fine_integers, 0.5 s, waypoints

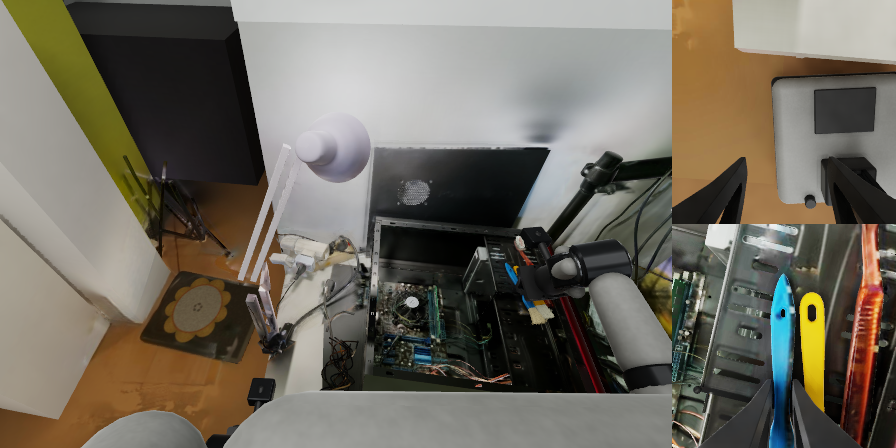R 473 -342 181, 41 4 -91, 11 -99 1, 13. L 197 198 62, 26 -2 -97, -3 -100 1, 50. Base. Camera 66 60 803, 69 1 -72, 1 -100 0
47341,-34182,18083,-30500,-1742,-6496,1287,19737,19827,6164,31037,-513,4073,5015,0,0,0

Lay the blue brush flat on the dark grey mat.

46674,-33326,22333,-30373,-1662,-7164,0,19738,19817,6163,31023,-510,4091,5038,0,0,0
